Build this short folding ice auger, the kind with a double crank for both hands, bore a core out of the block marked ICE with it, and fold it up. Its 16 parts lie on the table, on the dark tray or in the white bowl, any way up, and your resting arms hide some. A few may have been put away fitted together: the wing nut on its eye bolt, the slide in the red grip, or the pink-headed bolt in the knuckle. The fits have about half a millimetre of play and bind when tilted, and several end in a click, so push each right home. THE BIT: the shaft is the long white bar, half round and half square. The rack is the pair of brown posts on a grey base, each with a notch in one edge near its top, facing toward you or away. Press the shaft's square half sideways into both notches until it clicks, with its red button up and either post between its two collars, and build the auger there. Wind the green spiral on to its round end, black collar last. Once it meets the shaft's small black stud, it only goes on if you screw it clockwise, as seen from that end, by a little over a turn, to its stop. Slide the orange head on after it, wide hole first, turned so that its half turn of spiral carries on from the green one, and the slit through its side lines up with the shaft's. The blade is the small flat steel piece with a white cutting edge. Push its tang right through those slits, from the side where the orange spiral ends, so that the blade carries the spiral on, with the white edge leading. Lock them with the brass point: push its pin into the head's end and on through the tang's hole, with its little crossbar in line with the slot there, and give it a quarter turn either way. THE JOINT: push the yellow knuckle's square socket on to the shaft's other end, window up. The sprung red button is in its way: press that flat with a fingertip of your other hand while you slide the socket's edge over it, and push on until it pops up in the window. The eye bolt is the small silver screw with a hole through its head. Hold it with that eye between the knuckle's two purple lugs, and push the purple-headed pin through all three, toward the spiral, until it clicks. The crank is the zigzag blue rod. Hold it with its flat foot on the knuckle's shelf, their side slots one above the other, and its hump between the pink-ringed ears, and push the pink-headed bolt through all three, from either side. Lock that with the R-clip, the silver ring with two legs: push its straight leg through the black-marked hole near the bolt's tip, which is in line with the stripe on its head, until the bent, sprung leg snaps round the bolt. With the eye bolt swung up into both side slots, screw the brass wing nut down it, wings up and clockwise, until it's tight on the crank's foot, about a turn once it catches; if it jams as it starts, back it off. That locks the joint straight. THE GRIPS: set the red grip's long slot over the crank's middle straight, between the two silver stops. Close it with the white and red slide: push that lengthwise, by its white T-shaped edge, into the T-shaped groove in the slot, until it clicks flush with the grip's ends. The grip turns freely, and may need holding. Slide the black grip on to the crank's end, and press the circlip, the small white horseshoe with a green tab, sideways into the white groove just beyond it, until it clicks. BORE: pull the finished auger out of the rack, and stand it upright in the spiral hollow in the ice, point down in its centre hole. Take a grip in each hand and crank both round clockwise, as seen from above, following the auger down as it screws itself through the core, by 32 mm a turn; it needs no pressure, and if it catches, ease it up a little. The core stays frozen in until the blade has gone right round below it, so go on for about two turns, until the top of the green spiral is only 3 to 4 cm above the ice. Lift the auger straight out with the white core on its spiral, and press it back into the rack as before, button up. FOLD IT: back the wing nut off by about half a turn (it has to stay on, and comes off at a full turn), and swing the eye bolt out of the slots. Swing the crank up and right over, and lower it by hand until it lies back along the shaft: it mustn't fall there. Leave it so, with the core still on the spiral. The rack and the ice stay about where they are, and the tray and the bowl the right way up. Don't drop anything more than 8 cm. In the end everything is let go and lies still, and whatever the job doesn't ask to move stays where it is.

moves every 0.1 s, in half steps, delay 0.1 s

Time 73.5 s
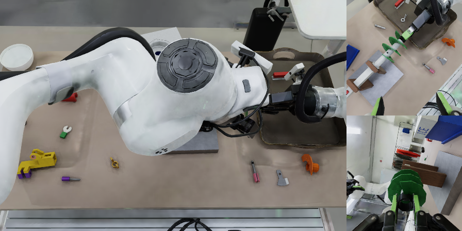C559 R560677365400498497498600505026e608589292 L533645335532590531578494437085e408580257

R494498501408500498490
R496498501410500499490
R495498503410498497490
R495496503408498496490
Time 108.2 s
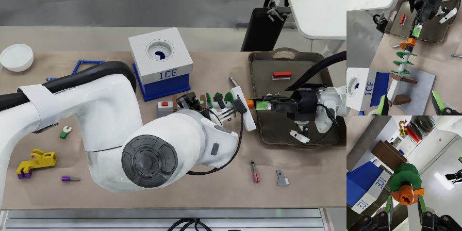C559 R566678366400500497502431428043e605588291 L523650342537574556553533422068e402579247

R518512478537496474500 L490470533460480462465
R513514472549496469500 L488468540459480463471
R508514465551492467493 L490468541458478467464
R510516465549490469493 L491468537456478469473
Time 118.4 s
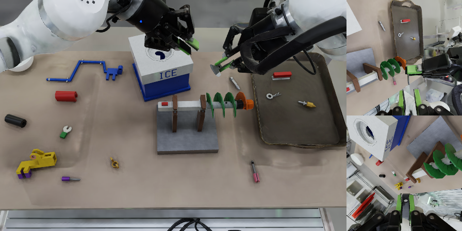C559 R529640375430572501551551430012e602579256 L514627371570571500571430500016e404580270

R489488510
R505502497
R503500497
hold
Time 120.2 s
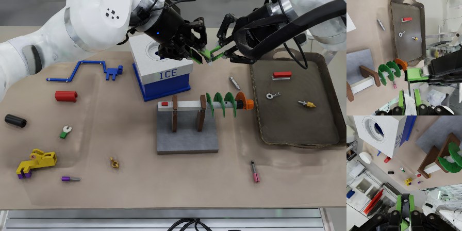C559 R528639376429571501549550429012e602579259 L522635371569572500572431500016e409582274

L512508501
L510506502
L505502503
hold
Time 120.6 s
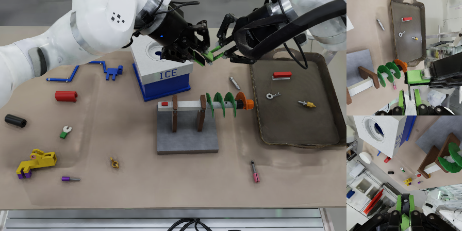C559 R528639376429571501549550429012e602579259 L524637371569572500572431500016e409582274

hold
hold
hold
L502500500
L502502499499500498500
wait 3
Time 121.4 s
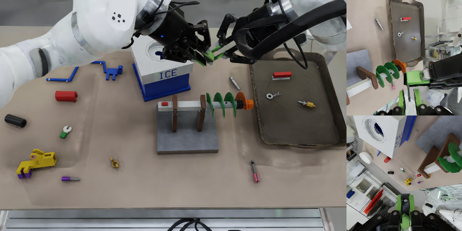C559 R528639376429571501549550429012e602579259 L524637371570571499571430501016e410582275

hold
L498500500500500500484
L498500500500500500484
L500500498500500500487
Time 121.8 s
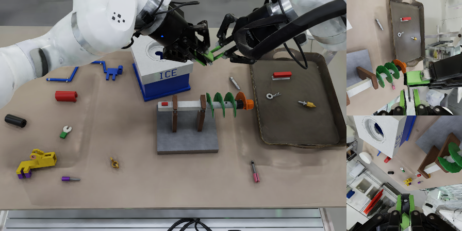C559 R528639376429571501549550429012e602579259 L524637371570571499571430501004e410582274

hold
hold
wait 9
R500500502500500500514
R500500500500500500507
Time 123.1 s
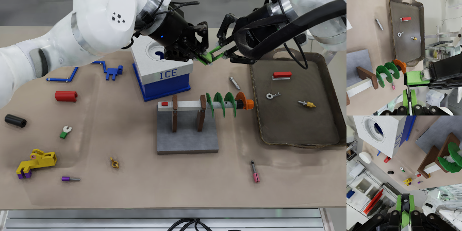C559 R528639376429571501549550429012e602579259 L524637371570571499571430501004e410582274

R500500500500500500513
R499502498500500500505 L497500503
R517482498500500500505 L497500503
R537462499
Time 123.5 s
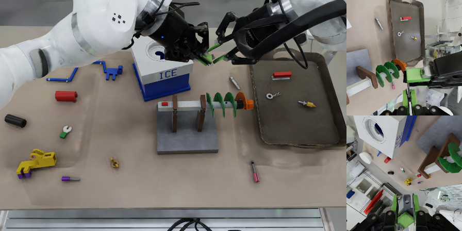C559 R528639377429571501549550429026e602579259 L524637371570571499571430501004e410582274

R554448497
R550450496
R525476498
R507494498
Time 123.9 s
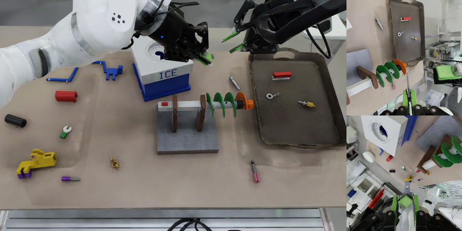C559 R538628377429570501549550429026e603579257 L524637371570571499571430501004e410582274

R499506498
hold
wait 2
R529526474505496512500 L528502478518490512497
R557550450511494523500 L554506455537480527497
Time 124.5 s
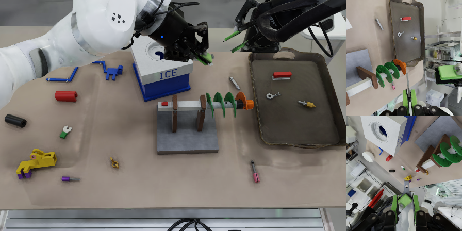C559 R538630375428569500549552430026e605579254 L525637371568573503574432499004e410582273

R579564437511498531500 L571478437542476531497
R570556439511498529500 L551460451535478527497
R563554445512496528500 L535454474532478528497
R567558444514496528500 L549458460534480529497
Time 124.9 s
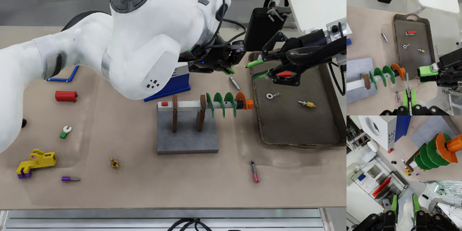C559 R553642364416554504539565435026e610580245 L536632360551580531585448494003e411581268

R569556443513496530500 L561502453534480531497
R566554440513496530500 L556538462532478530497
R567552444514498528500 L549578469527482523497
R569554445514498528500 L537588474522486518497
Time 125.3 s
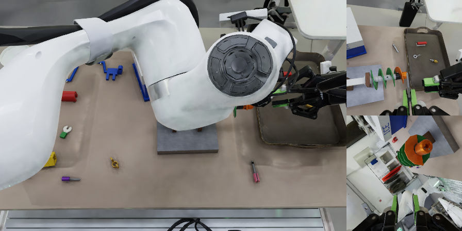C559 R569656351406533506524579444026e614581242 L549637349525578557596471498003e420584269

R569556445514498528500 L525596483515490514497
R571558445512498528500 L525598483514492512497
R540530469506500516500 L522600485512492509497
R512506493 L520600484510494509497
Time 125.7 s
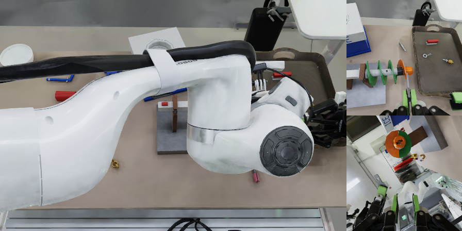C559 R583667340401515508509586450026e616581247 L553659346513574566598481502003e431589273

R491490504 L517598488508496508497
L516596492509494506497
L511564507505496503497
L507532520504498501497
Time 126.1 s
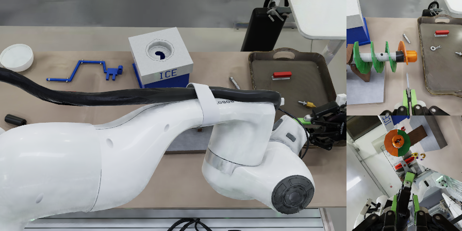C559 R581666341402516508510586451026e616581248 L556679344506571570599487505003e439594275

L501500537
L502500535
L506502520
L505500505
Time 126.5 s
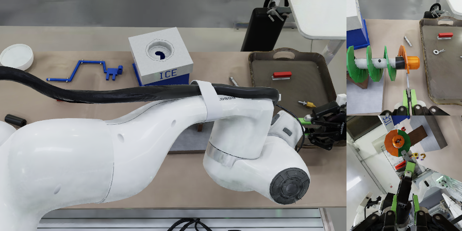C559 R581666341402516508510586451026e616581248 L555679352506570571599486505003e441596277

L503500495
L503500497
L500502498
hold
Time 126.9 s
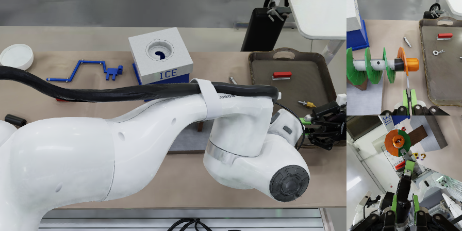C559 R581666341402516508510586451026e616581248 L556679351506570571599486505003e441596277

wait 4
L501500504500504502497
L500500508501506504497
L500502510
L500502508
L500500508
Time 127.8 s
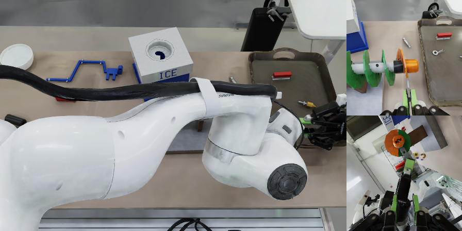C559 R581666341402516508510586451026e616581248 L556680352507570571599488502003e441596278

L502498511
L502500507
hold
hold
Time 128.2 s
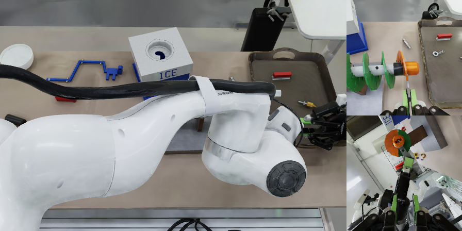C559 R581666341402516508510586451025e616581248 L556680353507570571599488502003e441597278

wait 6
L500500502500498498497
L499500506
L499500506502498499497
L501500506
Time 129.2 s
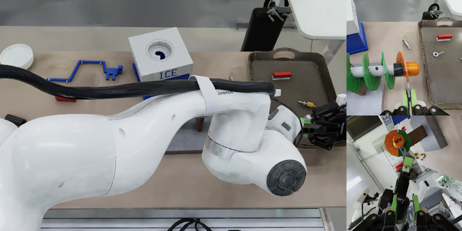C559 R581666341402516508510586451025e616581248 L556679354507570571599488503003e441597278

hold
hold
hold
hold
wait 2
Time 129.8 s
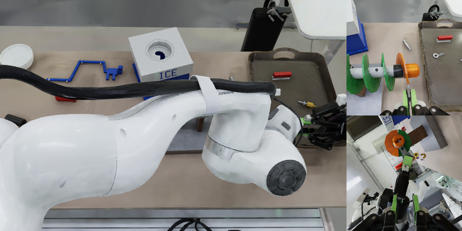C559 R581666341402516508510586451025e616581248 L556679355507569572599487503004e441597279

hold
L501502506
L499502512
L500500510
L500500510
L501500513
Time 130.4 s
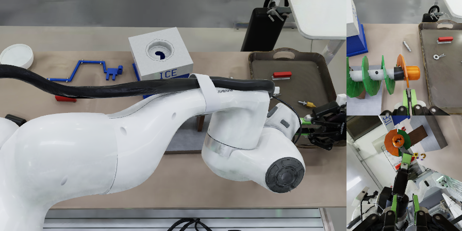C559 R581666341402516508510586451025e616581248 L556679356507569572599487503004e442597279

L501500513
L501500513
L500500510
L500500510
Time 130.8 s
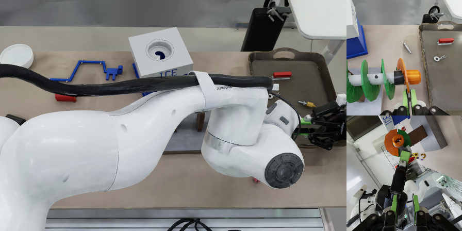C559 R581666341402516508510586451025e616581248 L555679359507569572599487503004e442598280

L501502506
hold
hold
hold
L500500500500500500514
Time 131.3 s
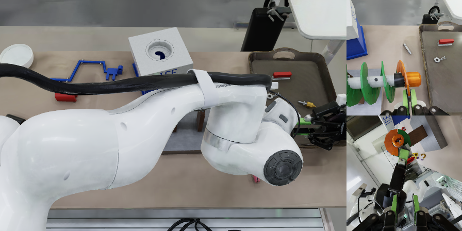C559 R581666341402516508510586451025e616581248 L555679359507569572599487503004e442598280

L500500502500500500507
L500498502500500500512
hold
L500498500500500500505
